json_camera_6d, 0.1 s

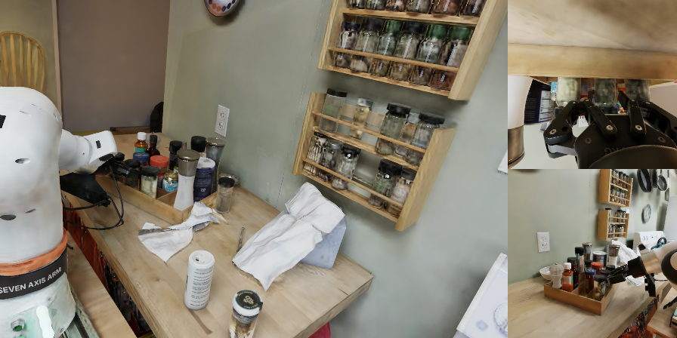R -373 10 970, 27 22 94, -89 -31 33, 57. Camera 520, 18 -91 -37
{"arm": {"position": [-0.373, 0.010, 0.970], "rotation": [-0.359, 0.927, -0.112, -0.893, -0.307, 0.329], "gripper": 0.057}}

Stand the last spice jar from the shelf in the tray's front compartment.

{"arm": {"position": [-0.377, -0.011, 0.939], "rotation": [-0.361, 0.925, -0.119, -0.893, -0.306, 0.329], "gripper": 0.056}}
